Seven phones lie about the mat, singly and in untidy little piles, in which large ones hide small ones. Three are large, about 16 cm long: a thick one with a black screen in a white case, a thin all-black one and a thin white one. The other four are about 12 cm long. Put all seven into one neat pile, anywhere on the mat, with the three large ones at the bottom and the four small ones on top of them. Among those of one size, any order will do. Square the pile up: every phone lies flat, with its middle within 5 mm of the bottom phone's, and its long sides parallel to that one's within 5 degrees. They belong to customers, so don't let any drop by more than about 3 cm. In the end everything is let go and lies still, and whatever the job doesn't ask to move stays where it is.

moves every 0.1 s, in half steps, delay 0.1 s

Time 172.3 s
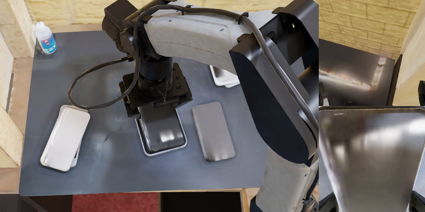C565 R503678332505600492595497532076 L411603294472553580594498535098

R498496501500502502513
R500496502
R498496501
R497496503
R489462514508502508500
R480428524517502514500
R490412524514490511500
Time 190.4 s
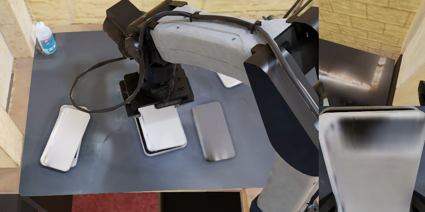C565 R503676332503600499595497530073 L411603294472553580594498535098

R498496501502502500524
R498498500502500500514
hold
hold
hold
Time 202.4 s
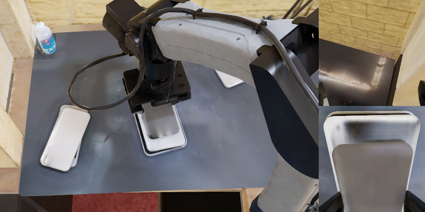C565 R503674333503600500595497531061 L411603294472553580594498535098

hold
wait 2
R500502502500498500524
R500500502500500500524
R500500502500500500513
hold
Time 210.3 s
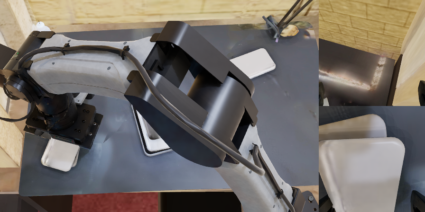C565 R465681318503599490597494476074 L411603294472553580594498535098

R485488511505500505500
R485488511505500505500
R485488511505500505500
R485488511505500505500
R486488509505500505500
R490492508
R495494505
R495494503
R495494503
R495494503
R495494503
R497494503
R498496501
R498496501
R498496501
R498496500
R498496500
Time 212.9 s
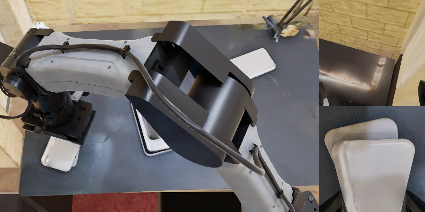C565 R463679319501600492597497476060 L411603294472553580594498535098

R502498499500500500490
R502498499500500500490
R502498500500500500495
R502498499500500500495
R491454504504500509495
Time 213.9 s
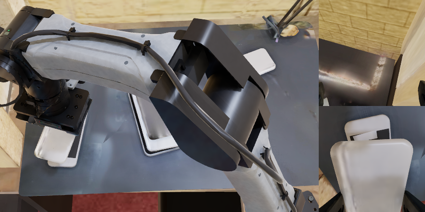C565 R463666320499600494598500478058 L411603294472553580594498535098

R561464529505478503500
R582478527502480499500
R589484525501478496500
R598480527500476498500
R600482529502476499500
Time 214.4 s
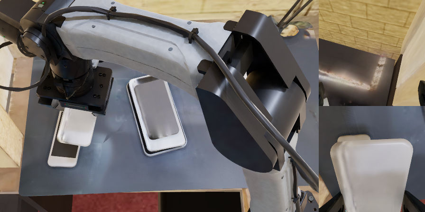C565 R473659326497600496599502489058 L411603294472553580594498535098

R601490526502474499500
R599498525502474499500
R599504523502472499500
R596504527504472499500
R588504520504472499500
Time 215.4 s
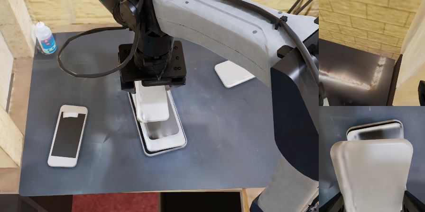C565 R501662336499600500598501517058 L411603294472553580594498535098

R515540481491476494500
R515544479489482493500
R515542479489486493500
R515538479489490493500
R515534479489492493500
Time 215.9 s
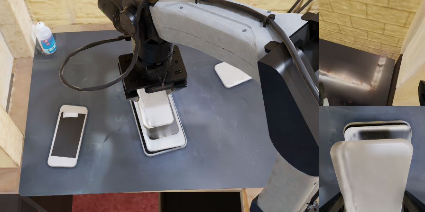C565 R501667335501600498596500528058 L411603294472553580594498535098

R515530479491494494500
R515528479491494494500
R515528479491496494500
R515528481491496494500
R515528481491496494500
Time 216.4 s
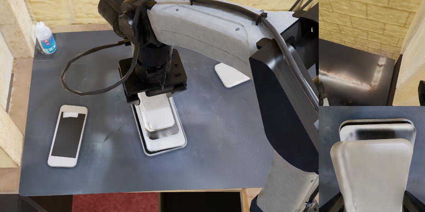C565 R501670335502600496596499530058 L411603294472553580594498535098

R515522481491496496500
R515520481493496496500
R513518480493496496500
R513516480493496496500
R512516482493496496500
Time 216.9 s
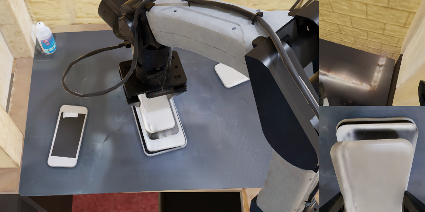C565 R501671334503600496595499530058 L411603294472553580594498535098

R512516482493496496500
R512516482493496496500
R512516482493496496500
R512516482493496496500
R509512486495498497500
R507508489
R503504495
R501502496
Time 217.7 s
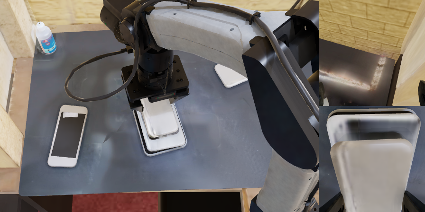C565 R503673333505600494595498531058 L411603294472553580594498535098

hold
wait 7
R500502498498500500524
R500500498498500500524
R502500499500500500513
hold
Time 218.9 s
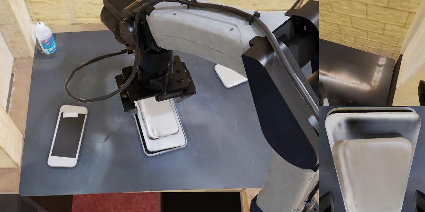C565 R503673332505600493595497531081 L411603294472553580594498535098

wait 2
R494464509506500508500
R486430515515500514500
R474410513513504513500
R463398510510508511500
R436424502509516512495
R417450493511522513495
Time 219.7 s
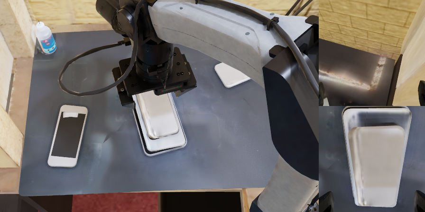C565 R501663332503600495595498531080 L411603294472553580594498535098

R426468491507522512495
R425476489506524512500
R421482488504526509500
R409484483504526509500
R428484493504522509500
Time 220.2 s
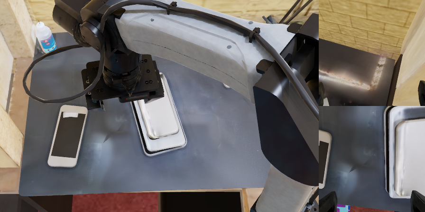C565 R487659327500600499597501524074 L411603294472553580594498535098

R430484494504524509500
R421482494506526512500
R409482487506526512500
R420484490506528512500
R433486495506532512500
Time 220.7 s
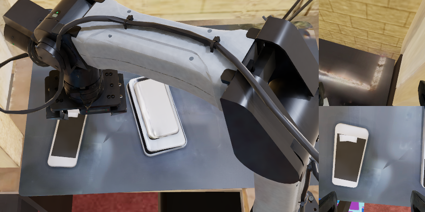C565 R473659322496600500599504515074 L411603294472553580594498535098

R458504503504532507500
R475516509503530503500
R489526512502524499500
R498522510501518496500
R503524507501514496500
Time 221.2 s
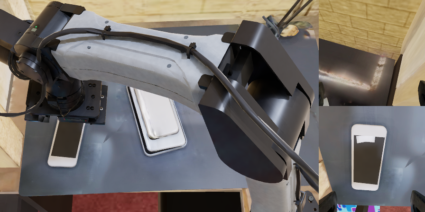C565 R467661321493600502600507501074 L411603294472553580594498535098

R505524505501512494500
R505526503501512494500
R505526503501510494500
R505524503501510494500
R505524503501510494500
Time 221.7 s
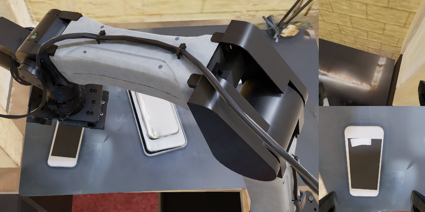C565 R468665321495600501600505496074 L411603294472553580594498535098

R505522505501510494500
R505516505501508496500
R503512505501506496500
R503508505502506499500
R501506506
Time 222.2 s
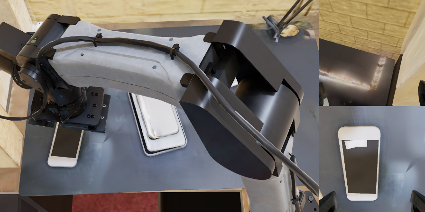C565 R468667321496600501600504494074 L411603294472553580594498535098

R503506505
R501504506
R503504507
R501502506
R501502506
R501502506
R501502506
R501502506
R501502506
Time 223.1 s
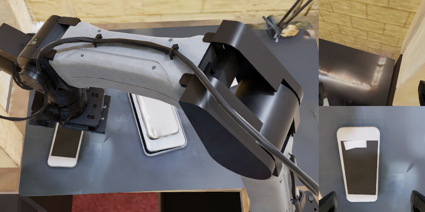C565 R468668321497600501600503493074 L411603294472553580594498535098

R501502504
R499502504
hold
hold
hold
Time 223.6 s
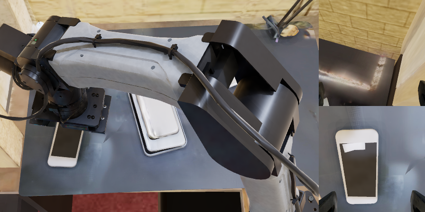C565 R469668321497600502600503492074 L411603294472553580594498535098

hold
R485518503499500498500
R475532502497500495500
R466536504
R466520504
R470510507501500502500
R476506507
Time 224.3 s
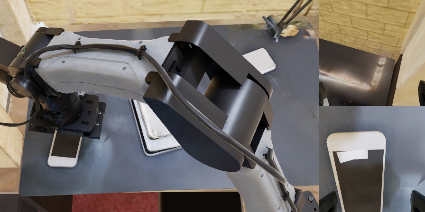C565 R466676321502600499600498491074 L411603294472553580594498535098

R478508505
R483508504501500502500
R483502504
R485504505501498502500
R485504505501498502500
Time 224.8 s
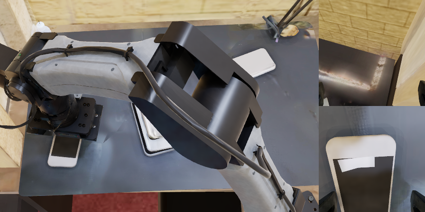C565 R465680321504600499600496491074 L411603294472553580594498535098

R485506505
R485500503
R487496503
R489496502
R489496502
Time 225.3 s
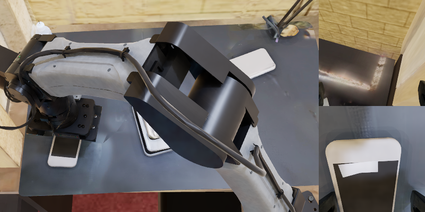C565 R465682322504600499600496491074 L411603294472553580594498535098

R489496502
R489496502
R489496502
R489496502
R491496502
R493496503
R498496501
R498496501
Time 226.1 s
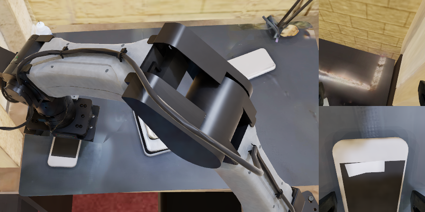C565 R464682322503600499600497492074 L411603294472553580594498535098

R498496501
R498496501
R498496501
R498496501
R498496501
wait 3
R500498500500500500495
R500498500498500500495
R500498500498500500490
R502500499498500500490
R504502499498500500490
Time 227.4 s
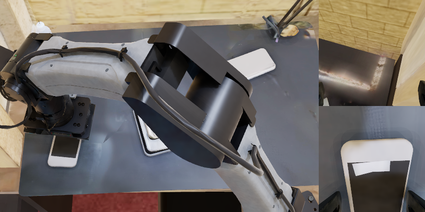C565 R462681322502600500600498492063 L411603294472553580594498535098

R505502497499500498490
R505502497499500498490
R505502497499500498490
R504502499498500500490
R504504499498500500495
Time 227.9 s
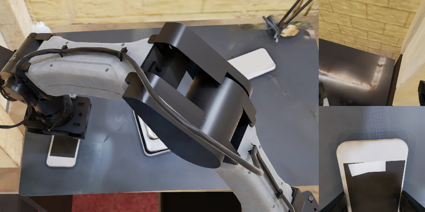C565 R462681322502600500600498492052 L411603294472553580594498535098

R505504497499500498495
R496460501503500507495
R484416509507500516505
R495396511507496512500
R509384512506492510500
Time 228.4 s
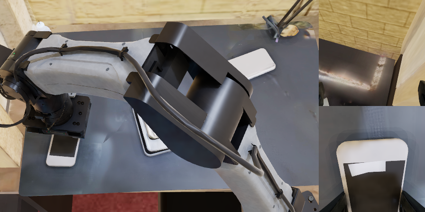C565 R462678322502600500600498492052 L411603294472553580594498535098

R540392522506488508500
R565406530506484508500
R582420537506484508500
R597434535505484503500
R599448525504484499500
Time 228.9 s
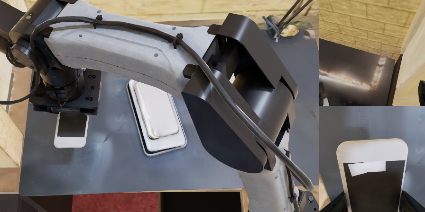C565 R470661326498600502600502499052 L411603294472553580594498535098

R573466513502486499500
R574480515504486501500
R585492516502486500500
R598494521502486499500
R595494524504484501500
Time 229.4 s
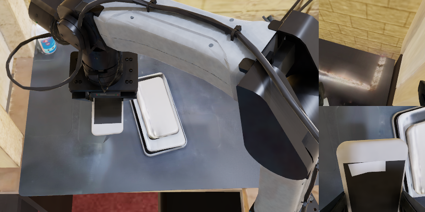C565 R484657330499600503600500507052 L411603294472553580594498535098

R593496522506482501500
R586498518504482501500
R571506512504480501500
R558514507506478501500
R540530495500474498500
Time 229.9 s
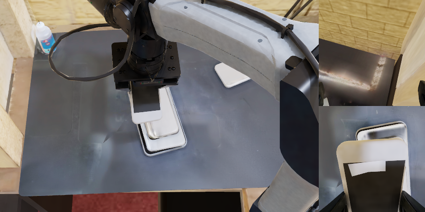C565 R499658336498600505599501516052 L411603294472553580594498535098

R527536488495474495500
R518534486495480497500
R516536485493484496500
R515538481491488494500
R513536480489492493500
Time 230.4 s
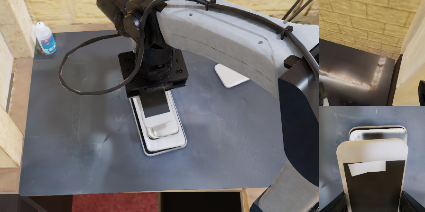C565 R500664336499600505596500529052 L411603294472553580594498535098

R513532480491494496500
R514530483493498496500
R514526483493498496500
R514524483493500496500
R514524483493500496500
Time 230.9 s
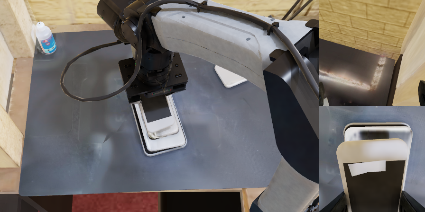C565 R501668335501600503595498531052 L411603294472553580594498535098

R514522483493500496500
R514520483493500496500
R514518485494500499500
R514516485
R514514485494500499500
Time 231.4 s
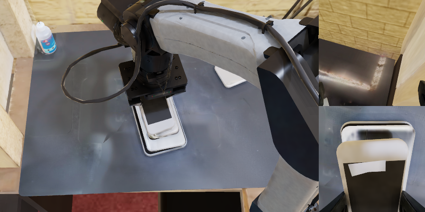C565 R501669335502600502595498531052 L411603294472553580594498535098

R514510485494500499500
R511510486
R511510486
R511510486
R511510486494500499500
R513510487494500499500
R511508488
R509508488
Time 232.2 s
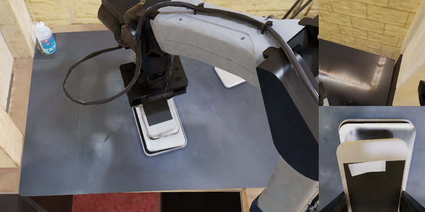C565 R502670334502600502595498532052 L411603294472553580594498535098

R509508488
R509508488
R509506490
R509506490
R509506490
R509506490
R509506490
R509506490
R506504491
R503502495
hold
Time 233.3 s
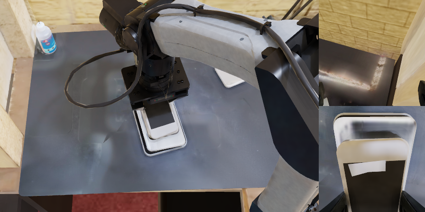C565 R502671333503600500595497532052 L411603294472553580594498535098

R501500496
R501500496
hold
R501500496500500500524
R501500496500500500524
R500498498500502502513
hold
